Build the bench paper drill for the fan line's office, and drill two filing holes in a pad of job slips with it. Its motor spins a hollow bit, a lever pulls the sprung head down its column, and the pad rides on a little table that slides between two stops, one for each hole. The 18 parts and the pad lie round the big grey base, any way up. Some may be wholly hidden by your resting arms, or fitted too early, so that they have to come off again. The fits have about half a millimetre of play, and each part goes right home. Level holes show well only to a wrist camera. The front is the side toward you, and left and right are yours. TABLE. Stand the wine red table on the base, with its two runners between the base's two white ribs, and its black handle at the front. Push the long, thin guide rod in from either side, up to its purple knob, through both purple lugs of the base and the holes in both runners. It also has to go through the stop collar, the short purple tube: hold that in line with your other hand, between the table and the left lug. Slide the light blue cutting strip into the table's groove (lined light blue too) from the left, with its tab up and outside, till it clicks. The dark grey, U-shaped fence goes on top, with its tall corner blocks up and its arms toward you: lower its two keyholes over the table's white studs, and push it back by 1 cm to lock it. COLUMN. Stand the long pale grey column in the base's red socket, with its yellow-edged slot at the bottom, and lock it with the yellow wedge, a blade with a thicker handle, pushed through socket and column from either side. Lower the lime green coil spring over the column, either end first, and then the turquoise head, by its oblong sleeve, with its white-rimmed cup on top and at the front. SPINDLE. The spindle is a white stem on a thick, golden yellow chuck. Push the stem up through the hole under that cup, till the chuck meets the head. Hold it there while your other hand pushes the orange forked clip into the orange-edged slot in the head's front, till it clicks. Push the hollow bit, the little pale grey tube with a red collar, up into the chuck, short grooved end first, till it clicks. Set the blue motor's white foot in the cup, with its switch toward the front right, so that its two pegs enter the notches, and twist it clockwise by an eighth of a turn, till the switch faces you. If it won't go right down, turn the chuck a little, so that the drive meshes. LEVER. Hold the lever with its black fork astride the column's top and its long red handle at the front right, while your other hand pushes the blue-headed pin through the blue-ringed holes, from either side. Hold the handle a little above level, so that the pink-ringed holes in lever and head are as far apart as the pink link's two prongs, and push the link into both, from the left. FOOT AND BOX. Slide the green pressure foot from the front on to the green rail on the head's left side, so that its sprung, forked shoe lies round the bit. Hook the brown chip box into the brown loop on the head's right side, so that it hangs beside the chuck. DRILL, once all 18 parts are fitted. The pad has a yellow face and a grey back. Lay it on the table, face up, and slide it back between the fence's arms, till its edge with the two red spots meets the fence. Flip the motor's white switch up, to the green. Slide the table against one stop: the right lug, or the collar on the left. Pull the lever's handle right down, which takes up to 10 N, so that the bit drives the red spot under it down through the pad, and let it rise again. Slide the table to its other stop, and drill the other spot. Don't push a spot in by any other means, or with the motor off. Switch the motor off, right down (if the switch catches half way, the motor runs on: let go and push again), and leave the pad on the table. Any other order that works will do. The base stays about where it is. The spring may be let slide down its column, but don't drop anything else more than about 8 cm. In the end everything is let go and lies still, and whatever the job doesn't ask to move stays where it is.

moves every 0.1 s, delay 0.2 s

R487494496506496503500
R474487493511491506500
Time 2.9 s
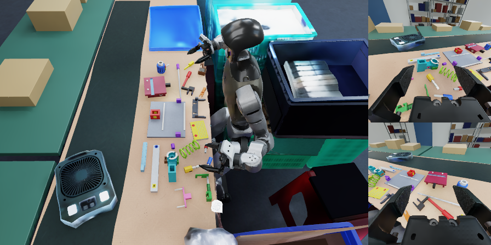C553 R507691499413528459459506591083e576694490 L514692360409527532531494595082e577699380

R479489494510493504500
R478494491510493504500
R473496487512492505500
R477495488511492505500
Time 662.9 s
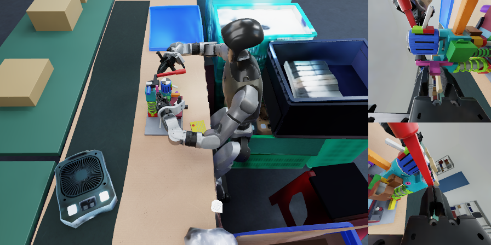C553 R470678454455510411452414515000e532680504 L471687433466502594501600498021e524690376

R503502497 L492496495502495500500
R503502497 L491496494502495500500
R503502497 L490496493501495500500
R503502497 L492496492501496500500
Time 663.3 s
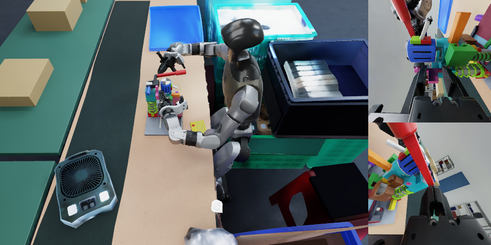C553 R470678454456509411452414515000e532680504 L473688435470503595501600497029e524691376

R503501497 L495497492501497500500
R503502497 L498497492
R503502497 L499497492
R503501497 L500498492
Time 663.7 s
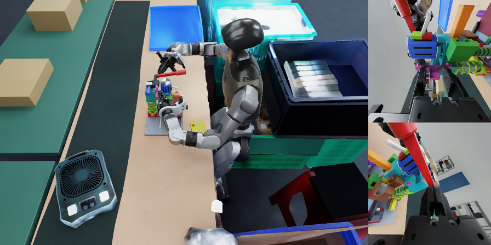C553 R470678454456509411452414515000e532680504 L472687433467502594501600498029e524690375

R503501497 L501499493
R503502497 L501499493
R503501498 L500498494
R503502498 L500498496
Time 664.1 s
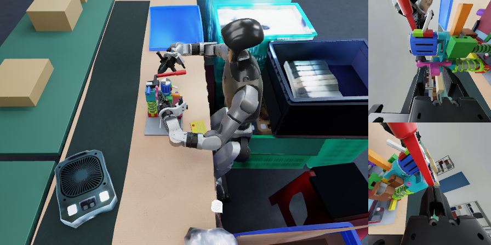C553 R470678454456509411451414515000e532680504 L472687431466502594501600498029e525690374

R503502498 L500499498
R503501498 L499499498
R503502498 L499499498
R503501498 L499498498
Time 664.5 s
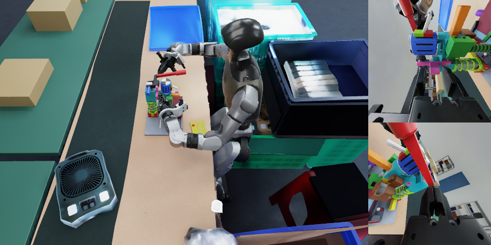C553 R470678454456509411451414515000e532680504 L472687430466502594501600498029e525690374

R503501498 L499499498
R503501498
R503502498
R503501498
R502501498
R502501498
R502501498
R502501498
R502501498
R502501498 L502499495
R502501498 L504499489
R502501498 L506498486
R502501498 L507497486
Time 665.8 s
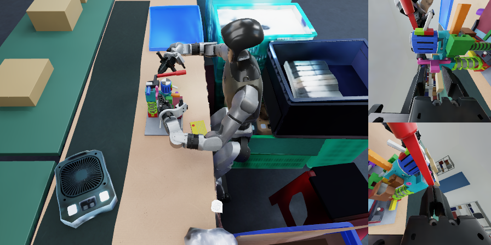C553 R470679453456509411451414515000e532680504 L472686428465502594501600498029e526690372

R502501498 L507497486
R502501498 L507497487499502501484
R502501498 L506497489498503501484
R502501498 L504497489497503500491
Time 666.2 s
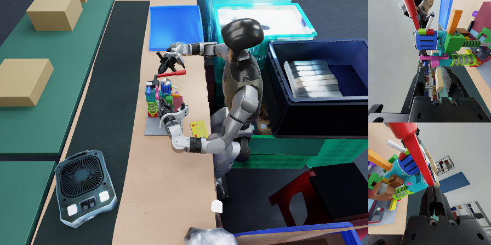C553 R470679453456509411451414515000e532680504 L475686423466502594501600498023e527688369

R502501498 L502497492
R502501498 L499500499499501499486
R502501498 L496502504499500499486
R502501498 L494502506
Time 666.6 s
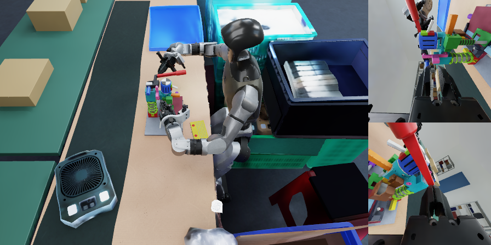C553 R470679453456509411451414515000e532680504 L476685420468504595500600496003e527686368

R502501498 L494504506498499499500
R502501498 L494506506498499499500
R502501498 L494505505498498499500
R502501498 L495504505
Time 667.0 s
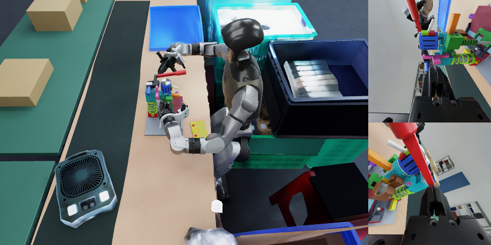C553 R470679453456509411451414515000e532680504 L475685422468504595500600496000e526686369

R502501498 L495503505
R502501498 L496504506498500499500
R502501498 L495504505
R502501498 L495505505497499499500
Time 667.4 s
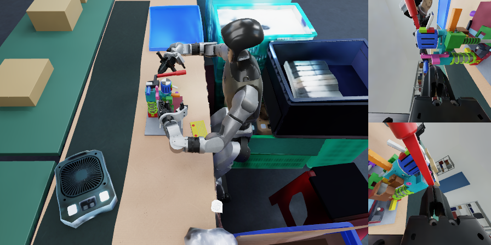C553 R470679453456509411451414515000e532680504 L473685423467505594501600495000e525687370

R502501498 L495505505497498499500
R502501498 L495504505
R502501498 L496503506
R502501498 L496504506
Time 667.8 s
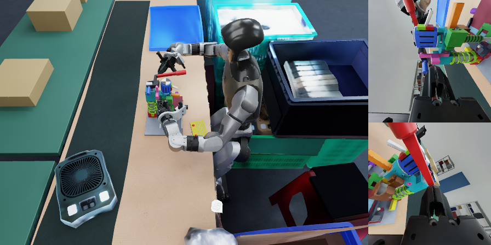C553 R470679453456509411451414515000e532680504 L471686424465506594502600494000e524687371

R502501498 L496504504
R502501498 L498503502
R502501498 L499502502
R502501498 L499502502
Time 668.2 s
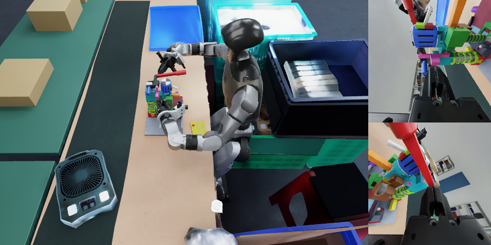C553 R470679453456509411451414515000e532680504 L470686425465507594502600493000e524687371

R502501498 L499502502
R502501498 L500502502
R502501498
R502501498
R502501498
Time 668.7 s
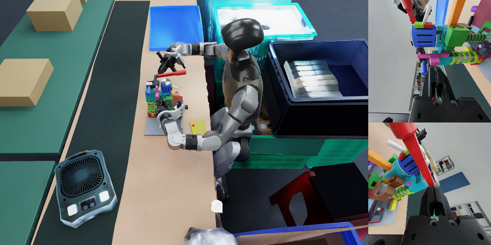C553 R470679453456509411451414515000e532680504 L470686426466507594502600493000e524687372

R502501498
R502501498
R502501498
R502501498
R502501498
R503501496 L501499505
R503500493501498500500 L502499509
R503500492 L503498509501501500500
R504499492501496501500 L503498509
R504499491501496502500 L505498512502503500500
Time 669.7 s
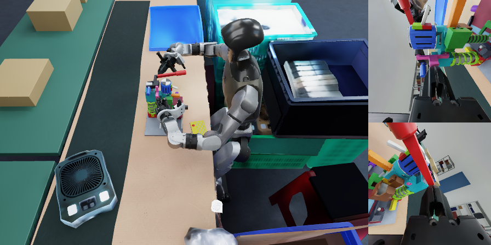C553 R470679453456510411451414515000e532680504 L470687427465509593502600491000e524687372

R505498490501495502500 L505498513501503500500
R505498490500495502500 L505498512501504500500
R505497490500495502500 L506498512502504500500
R506497490499495503500 L506498511502504500500
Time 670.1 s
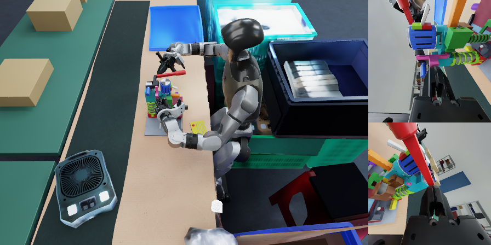C553 R469678453456511411450414514000e532680504 L470687427464509593502600490000e524687372

R507498490499496503500 L506498511502503500500
R507497491499496503500 L506498511502504500500
R506498492500496502500 L506498508502504500500
R506498493500496502500 L505498506502503500500
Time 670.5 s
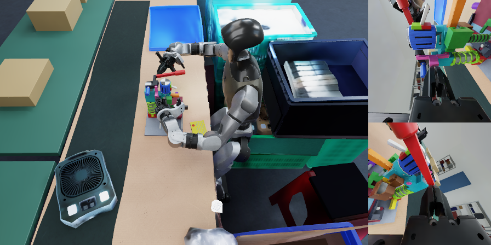C553 R469678453456511411451414514000e531680504 L470687427463509592502600490000e524687372

R506498494500496502500 L504498504502503500500
R505498495500496502500 L503499502
R505499495500496502500 L503499501501502499500
R504499496500497501500 L503499500
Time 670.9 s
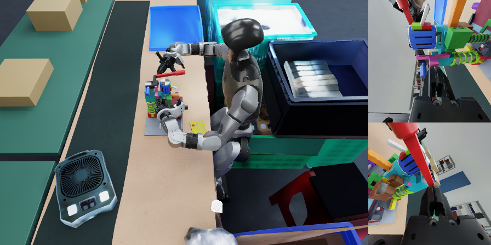C553 R469678453456511411451414514000e531680504 L470687427464509593502600491000e524687372

R504499497 L502499499
R503500498 L502499498
R503500499 L501499496
R502500500500499500500 L500499495501500500500
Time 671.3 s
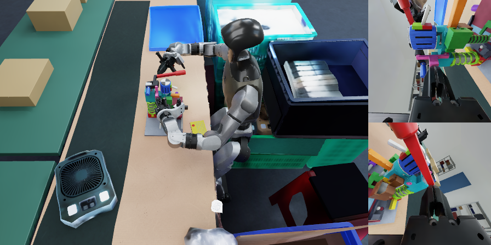C553 R470679453457511410451414513000e531680504 L470687427465509593503600492000e524687372

R501500501 L499500493
R500500502 L499500493
R500500503500501500500 L499501492500498500500
R500500503 L499499494
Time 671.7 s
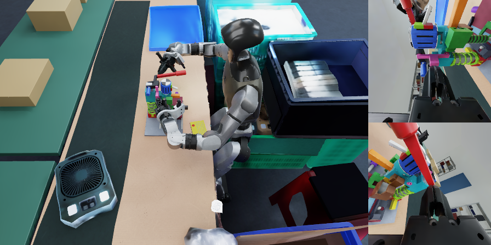C553 R470679453458511410451414512000e531680504 L470687426466508594503600492000e523687372

R499499502 L499499496
R499498502 L500499498
R499499502 L500499498
R499498503 L500499498
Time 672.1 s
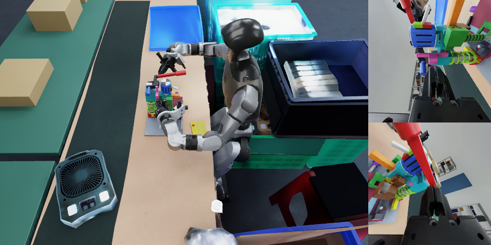C553 R471679453459512410450414512000e531680504 L470687425465508593503600492000e524686371

R498498502 L500499498
R498498502
R498499502
R498499502
R498499502
R498500502
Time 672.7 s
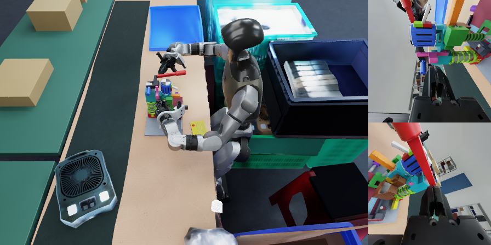C553 R471679453459511410450414512000e532680504 L470687425465508593503600492000e524686371

hold
hold
hold
hold
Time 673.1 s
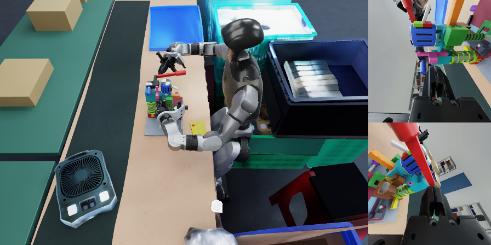C553 R470679453458511410450414512000e532680504 L470687425465508593503600492000e524686371

R501499497 L499500501
R502499495500499501500 L498500501
R503499493 L499500504
R503500494499498501500 L500501507500501500500
R503500493 L501501509
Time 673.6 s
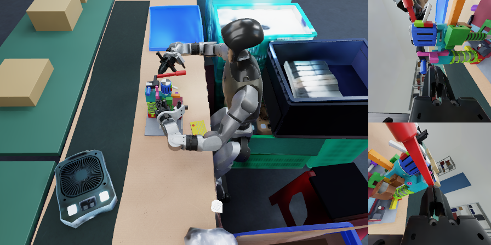C553 R470678453457511410451414513000e532680504 L470686425465507593502600493000e524687371

R504501493 L501502508
R504501492499497500500 L501502508
R505500491499496500500 L502502507499501500500
R505500491499496500500 L502502507
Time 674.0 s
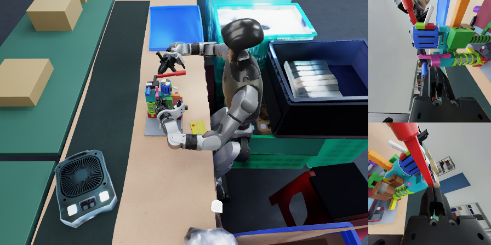C553 R470678453457511410452413513000e531680504 L470686427465506594502600494000e524687372

R505500490499496500500 L503502509
R506500489499496501500 L503502511499503500500
R506500489499496501500 L504503510499503500500
R507500489499496501500 L504503510500503500500
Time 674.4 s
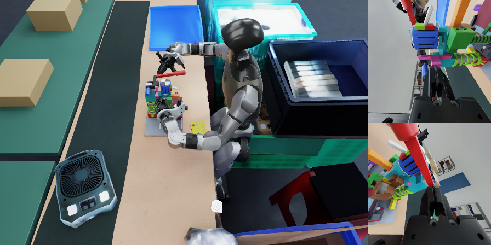C553 R470678452457511411451414513000e531680504 L470686427464507593501600493000e524687372

R507500489499495501500 L503502511
R507500489499495500500 L504502512
R508501490499495501500 L505502514499503500500
R508500489499495501500 L505502515499504500500
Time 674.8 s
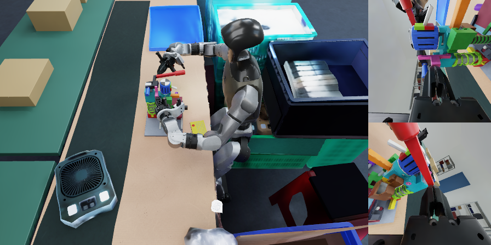C553 R469678452456511411452414514000e531680504 L470686427463507593501600493000e524687372

R509501489499494501500 L506502515500505500500
R509501489499494501500 L506502514500505500500
R509501489499494501500 L506502514500504500500
R509500488500494501500 L506502513499504500500
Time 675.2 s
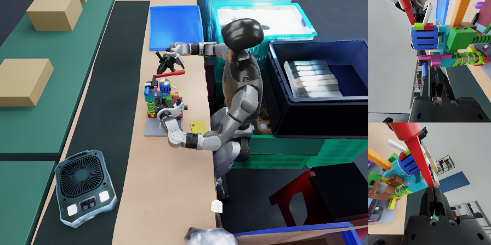C553 R469678453455510411452414514000e531680504 L469686428463507593501600493000e524688372

R509500488500494501500 L506502513499504500500
R510500488500494501500 L506502513500505500500
R510500488499494501500 L506502513500505500500
R510500488499494501500 L506502513500505500500
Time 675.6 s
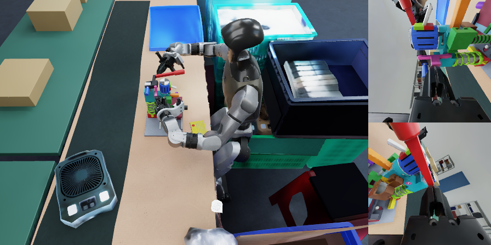C553 R469678453455510411452414514000e531680504 L469686428463507593501600493000e524688372

R510501488499494501500 L506502513499504500500
R510500488499494501500 L506502513499504500500
R510501488499494501500 L506502513499504500500
R510500488499493501500 L506502513500504500500
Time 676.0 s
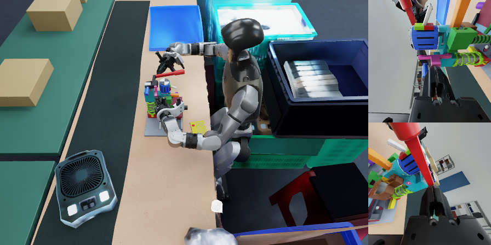C553 R469678453455510411452414514000e531680504 L469686428463507593501600493000e524688372

R510500488500493501500 L506502513500504500500
R510500488499494501500 L506502513500504500500
R510500488499494501500 L506502513500504500500
R510500487499494501500 L506502513500504500500
